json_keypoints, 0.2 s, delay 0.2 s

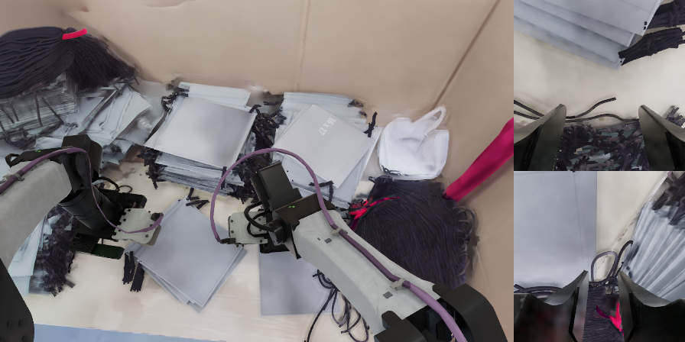R 380 -72 46, 33 4 -94, 93 15 33, 32. L 332 320 52, -4 -15 -99, -99 13 2, 77. Camera 110 -7 705, 52 5 -85, 9 -100 0
{"right": {"points": [340.3, -75.7, 159.1, 355.7, -75.4, 37.3, 403.8, -67.6, 54.4]}, "left": {"points": [336.6, 337.8, 170.5, 284.0, 326.4, 52.8, 379.8, 314.1, 50.9]}}

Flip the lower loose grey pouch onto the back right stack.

{"right": {"points": [343.8, -74.4, 155.2, 359.4, -74.0, 33.5, 407.7, -66.7, 50.7]}, "left": {"points": [336.3, 337.8, 171.7, 283.6, 326.5, 53.9, 380.5, 314.0, 52.3]}}
